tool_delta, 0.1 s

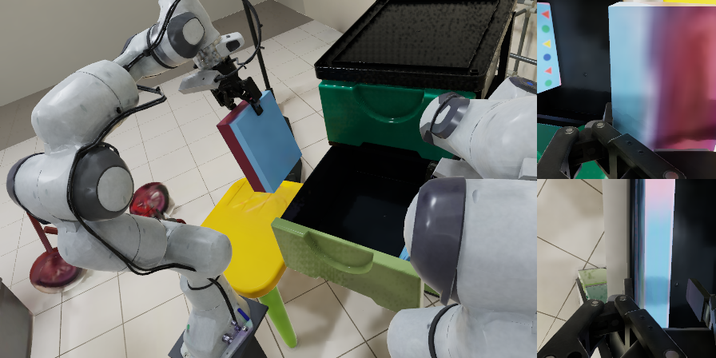R 250 737 649, -33 94 13, -76 -35 54, 53. L -185 523 882, 25 97 -6, -80 25 54, 80. Camera 1457, -16 65 75, 97 24 0

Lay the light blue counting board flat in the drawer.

R500498514501499498501 L500500500500500500460
